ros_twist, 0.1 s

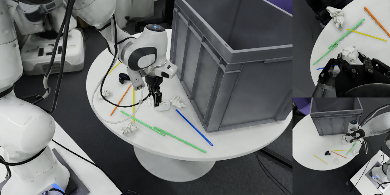R 506 -19 118, 1 0 -100, 47 88 1, 64. Camera 1 -480 773, 52 52 -68, 70 -71 -1

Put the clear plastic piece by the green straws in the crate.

twist: {linear: {x: 0.038, y: -0.030, z: 0.270}, angular: {x: -0.04, y: -0.20, z: -0.14}}
gripper: {position: 0.024}
